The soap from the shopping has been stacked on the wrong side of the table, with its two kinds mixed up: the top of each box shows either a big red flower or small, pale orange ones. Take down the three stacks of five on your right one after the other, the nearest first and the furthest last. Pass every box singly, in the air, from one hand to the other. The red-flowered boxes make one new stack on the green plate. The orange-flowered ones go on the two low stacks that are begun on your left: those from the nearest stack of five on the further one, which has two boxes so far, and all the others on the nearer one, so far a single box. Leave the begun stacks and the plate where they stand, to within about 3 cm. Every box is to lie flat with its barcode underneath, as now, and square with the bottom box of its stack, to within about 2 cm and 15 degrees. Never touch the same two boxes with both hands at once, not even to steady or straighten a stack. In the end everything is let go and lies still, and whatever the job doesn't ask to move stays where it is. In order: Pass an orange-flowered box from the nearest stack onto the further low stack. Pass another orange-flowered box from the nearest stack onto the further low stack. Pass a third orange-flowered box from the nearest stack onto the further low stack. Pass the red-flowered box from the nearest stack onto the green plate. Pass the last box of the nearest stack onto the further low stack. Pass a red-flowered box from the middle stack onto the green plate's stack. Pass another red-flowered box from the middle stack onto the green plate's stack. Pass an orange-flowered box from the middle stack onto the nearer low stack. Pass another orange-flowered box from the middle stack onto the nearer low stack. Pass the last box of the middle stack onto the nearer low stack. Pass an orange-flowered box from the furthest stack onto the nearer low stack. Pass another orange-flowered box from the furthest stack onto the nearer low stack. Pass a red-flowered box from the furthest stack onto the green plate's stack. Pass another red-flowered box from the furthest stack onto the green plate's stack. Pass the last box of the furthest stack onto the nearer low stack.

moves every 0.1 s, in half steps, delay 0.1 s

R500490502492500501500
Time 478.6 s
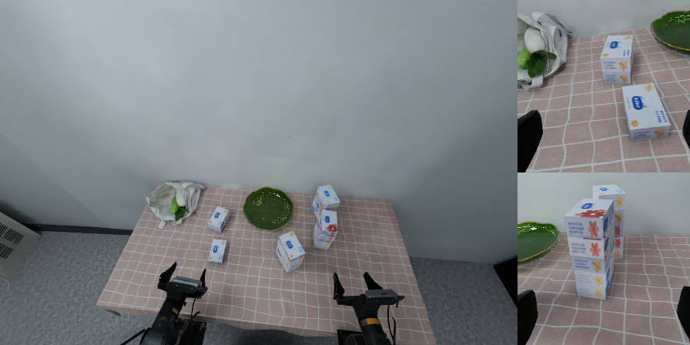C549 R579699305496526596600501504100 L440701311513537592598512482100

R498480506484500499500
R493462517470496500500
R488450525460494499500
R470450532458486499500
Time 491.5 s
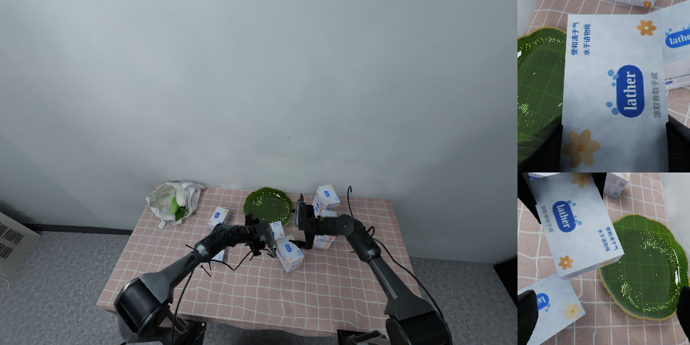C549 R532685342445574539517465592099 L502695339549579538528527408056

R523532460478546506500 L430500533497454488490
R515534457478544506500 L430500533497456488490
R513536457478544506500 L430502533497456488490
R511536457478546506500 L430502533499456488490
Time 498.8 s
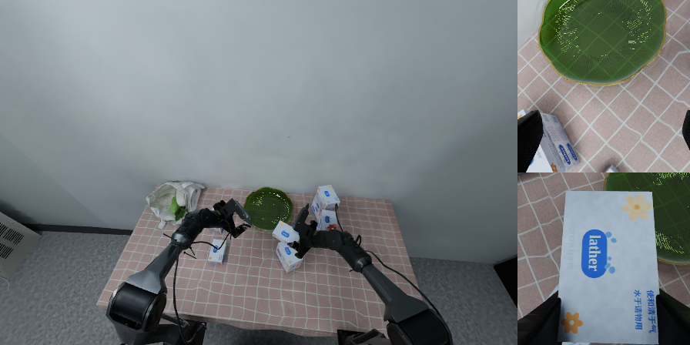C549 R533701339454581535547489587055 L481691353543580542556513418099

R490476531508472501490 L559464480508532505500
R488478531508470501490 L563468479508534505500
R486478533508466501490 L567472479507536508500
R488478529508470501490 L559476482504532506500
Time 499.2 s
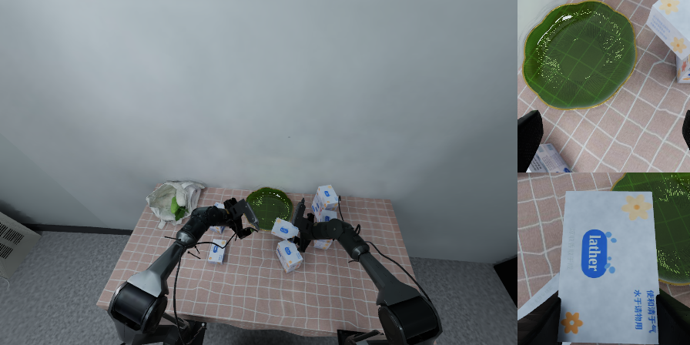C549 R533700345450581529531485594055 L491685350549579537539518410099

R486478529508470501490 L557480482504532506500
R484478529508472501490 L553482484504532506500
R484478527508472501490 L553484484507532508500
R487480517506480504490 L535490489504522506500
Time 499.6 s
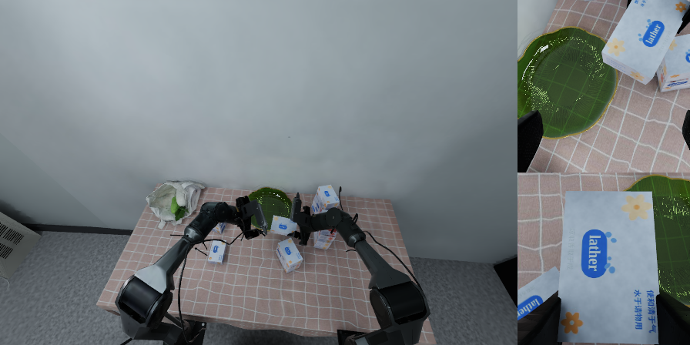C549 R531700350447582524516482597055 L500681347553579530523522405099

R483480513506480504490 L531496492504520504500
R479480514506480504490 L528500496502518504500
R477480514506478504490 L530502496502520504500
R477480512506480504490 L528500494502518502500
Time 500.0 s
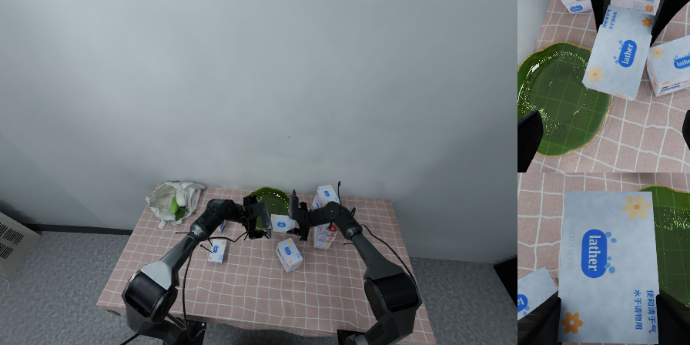C549 R530700353446582520505480598055 L504681347554580527512524404099

R480480505504484504490 L522500494502514502500
R480480501504486504490 L518506497502508500500
R480480499504484504490 L516510501
R480480497506482504490 L514514503
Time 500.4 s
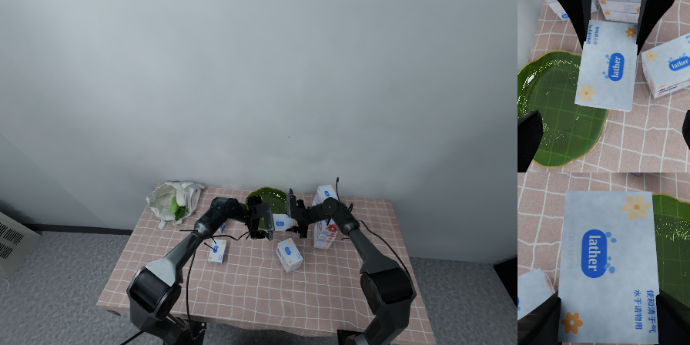C549 R529700354445582517498479598055 L506681346554581525507525403099

R482482497506484504490 L512516505
R484482497504488504490 L510510503
R486482497502492504490 L508508501
R486480497502494504490 L506506500
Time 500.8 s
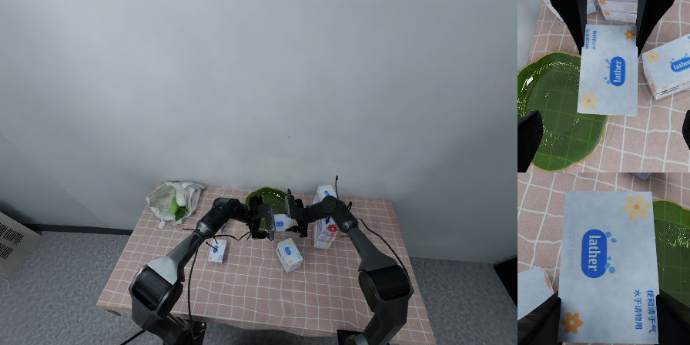C549 R528700354445582515493477597055 L507682347554580525507525403099

R488480497502496504490 L506506500
R488482497502496504490 L506506500
R490484497 L506506500
R492488499 L504506500
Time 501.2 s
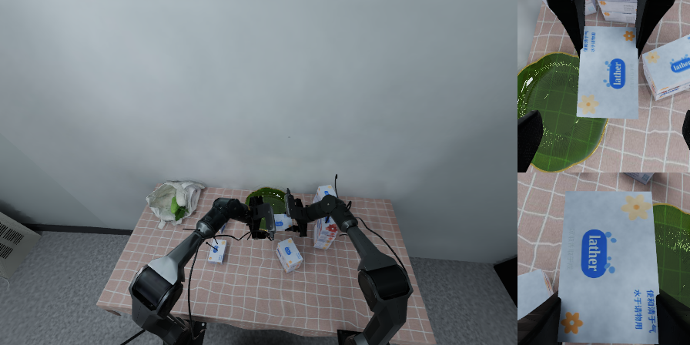C549 R527699354444582514491477597055 L508683347554580525507525403099

R496490498 L502504500
R498494500
R500496500
hold
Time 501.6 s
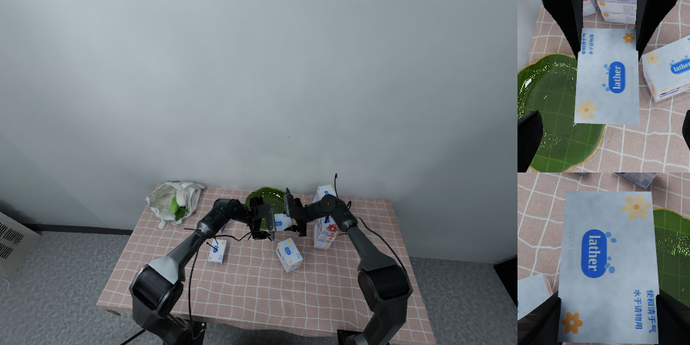C549 R526698354443581514491477597055 L508683347555580525507525403099

hold
hold
hold
hold
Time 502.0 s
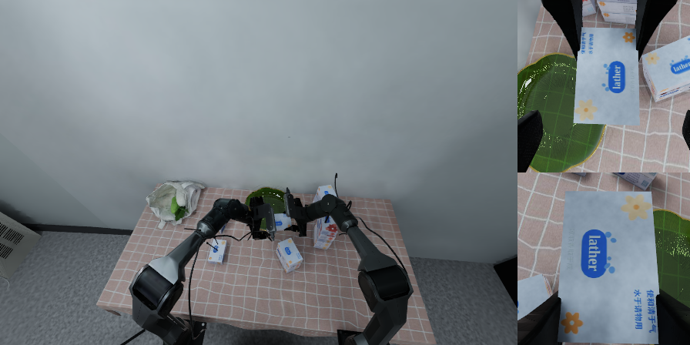C549 R526698354443581514491477597055 L508683347555580525507525403099

hold
L510518505
L519536513498502500500
L525556518
L528566522498502498500
L523556518498502498477
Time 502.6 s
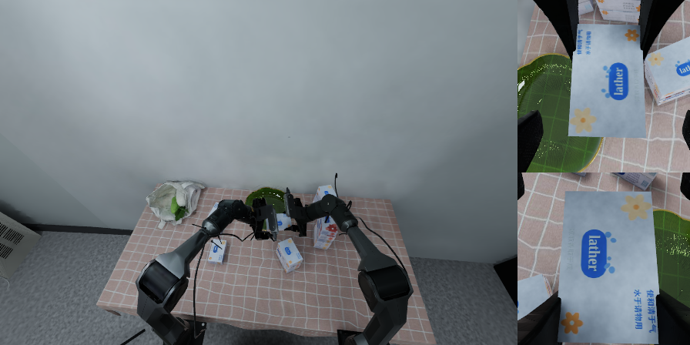C549 R526698354443581514491477597055 L511691349555580523506524403099

L519540515498502498477
L515522509500502498487
L510510505
L506502504502502498460
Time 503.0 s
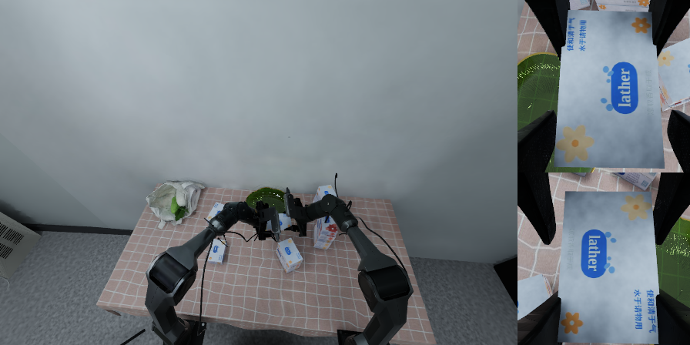C549 R526698354443581514491477597055 L514697351556580522505523403078

L502500502500502498460
L502498502500500500460
L502500500498500500460
L500500498498500500460
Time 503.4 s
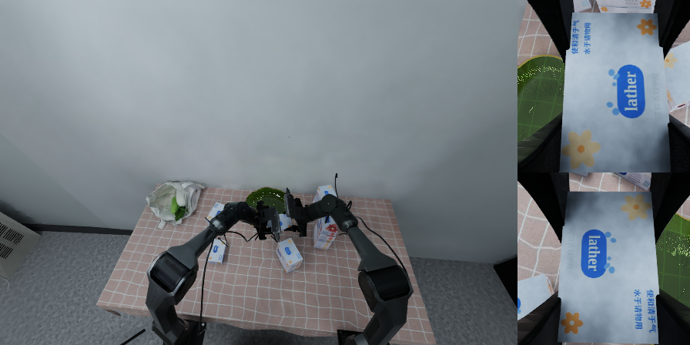C549 R526698354443581514491477597055 L514697351556580522505523403057

L500500500498500500460
R502500500500500500540 L500500500
R506500500500500500540
R518496499498508502538 L486498499498494498490
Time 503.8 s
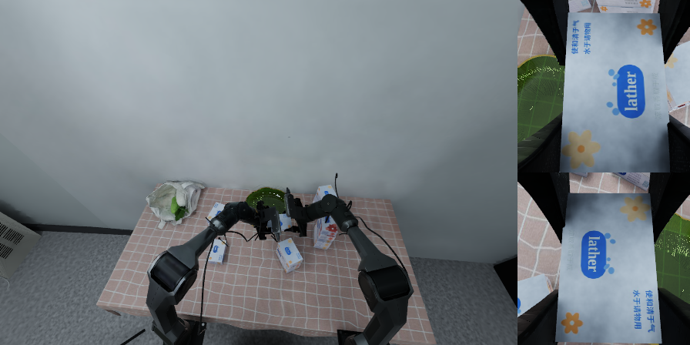C549 R526697354443581514491477597081 L514698351556581520504522402057

R530496498496514500518 L474490502500486496490
R541500487492528503500 L454490501500474494490
R546506477488540503500 L438486509499462492490
R540514467488546503500 L429486513499454492490
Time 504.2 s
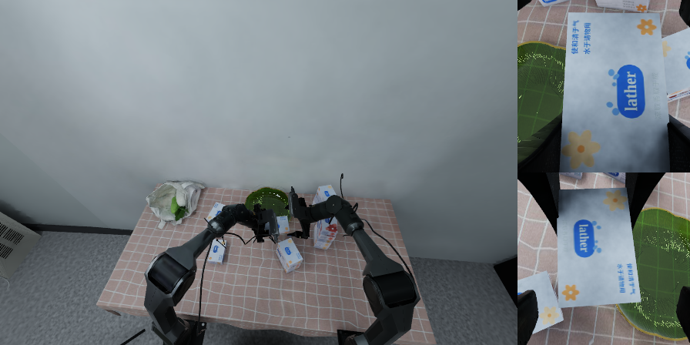C549 R530694351443580519501477597099 L509700349554581522513518403057

R531516464488550505500 L427486515497452492490
R525522460488550505500 L427488515497452492490
R519524458486550503500 L425490518499452492490
R513526455486550503500 L423492516500454494490
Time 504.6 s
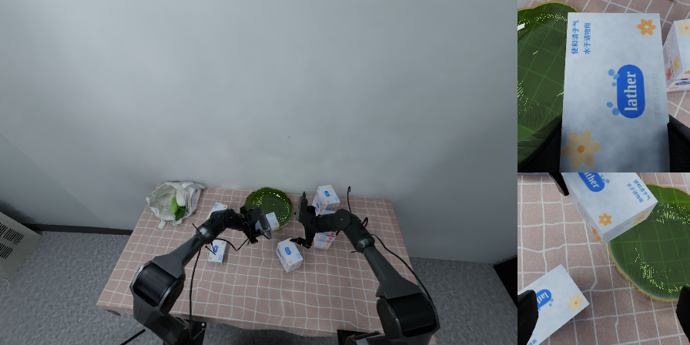C549 R535695344447579530528483594099 L498700350550581531538512408057

R513530455488550503500 L423492518500454494490
R511532455488550503500 L423492516500454494490
R511532455490548501500 L423494516502452494490
R509532457490548501500 L423494516502452494490
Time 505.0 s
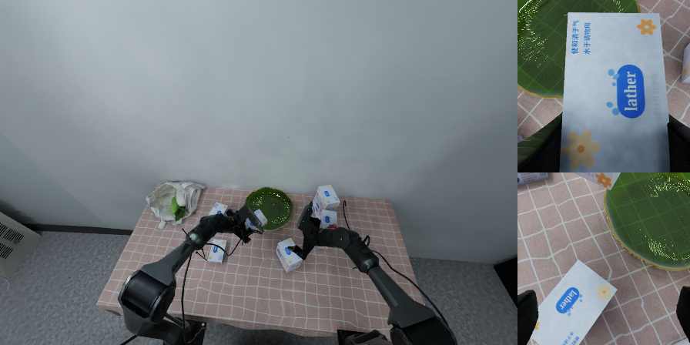C549 R535697336453579539553490584099 L487701351543581539560507420056

R509530457490548501500 L423494518502454494490
R509532459490550503500 L423494518500454494490
R507532459490550503500 L423494518500454496490
R507532461492548503500 L423496518500454496490
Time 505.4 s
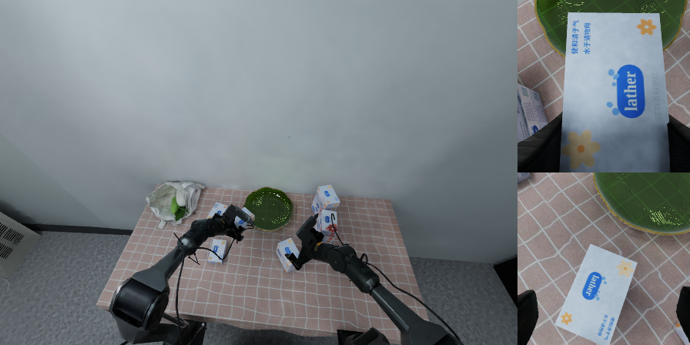C549 R535700327463581545573496568099 L477703352534583545578502437056

R505530466494544500500 L429496517502458496490
R506524475496534500500 L445492516504468498490
R505526484496526500500 L455492517506474498490
R507528485496520498500 L461492517506478498490
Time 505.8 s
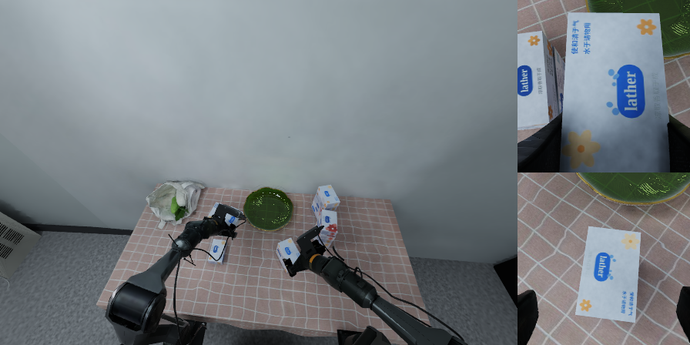C549 R535703322471582550587500550099 L468704353526584548589499453056

R507532485496518496500 L463494517506480500490
R507530487498516496500 L467494516506482500490
R507528491498512494500 L473492514506486500490
R508530497498506494500 L477492516508492501490
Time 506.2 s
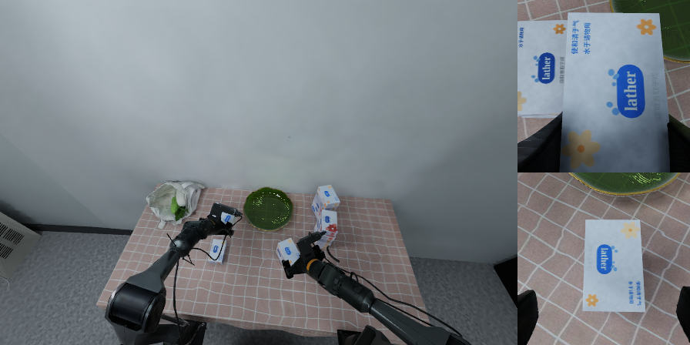C549 R534705320475582552591502541099 L464705355523584549593497462056

R508532501497502492500 L479494520508496501490
R506536504497498492500 L480494522508498501490
R502532504500498494500 L482496521508500501490
R500526504500496494500 L487494519508500501490
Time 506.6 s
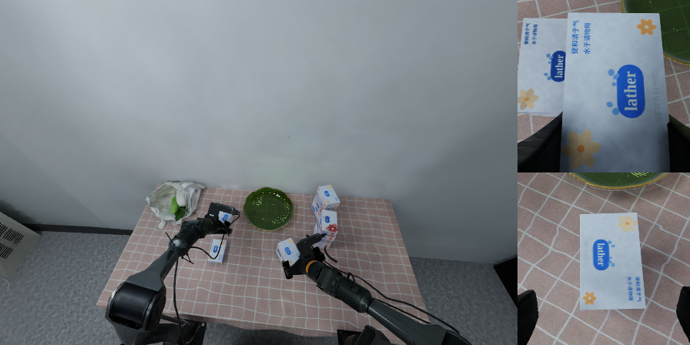C549 R535707320476583551592501540099 L462706356522584549593497464056

R502522502 L491490517508500501490
R502518502500498494500 L493488515508498501490
R502518500500496494500 L493488515508498501490
R504518500500496494500 L493488515508498501490
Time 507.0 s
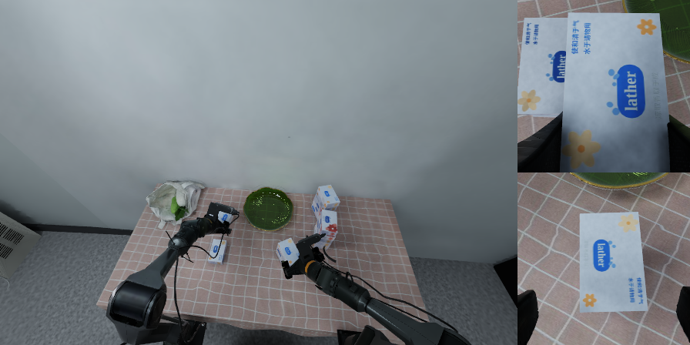C549 R535708321476582552592501540099 L462706356522584549593497463056

R504518500500498494500 L493486515508498501490
R502514500 L493488513506498502490
R502508502 L495490510
L496494506
